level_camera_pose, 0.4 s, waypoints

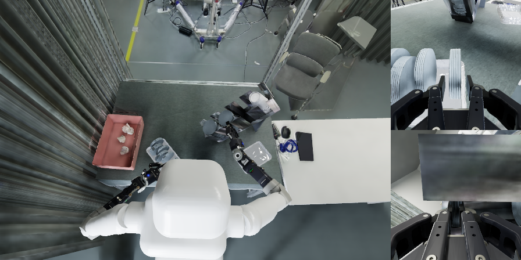R 211 976 527, -25 -3 97, 59 79 18, 11. L -156 1150 316, 69 43 59, 65 1 -76, 37. Camera 1223, 1 90 44, 100 -2 0
R553744382475497597559579518011 L461788329569543559565501424037

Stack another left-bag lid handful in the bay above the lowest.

R561755384475497597559579518000 L462789329569542559565500424000
